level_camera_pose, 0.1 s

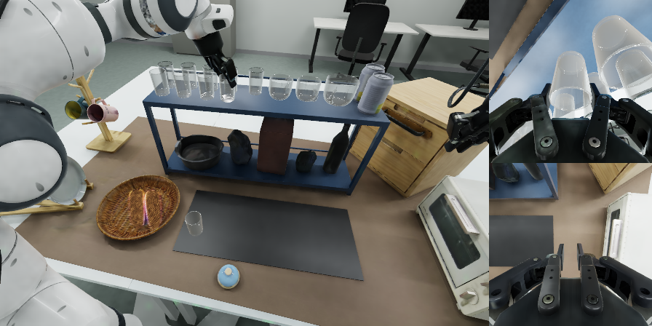R 483 296 387, 4 97 26, 99 0 -14, 22. L -48 286 699, 34 90 26, -60 0 80, 54. Camera 700, 1 68 73, 100 -2 0
R621574347504597526599500486022 L488572425534590526440500580054

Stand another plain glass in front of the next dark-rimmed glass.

R621574347503597526599500485022 L488571425534590526439500580014
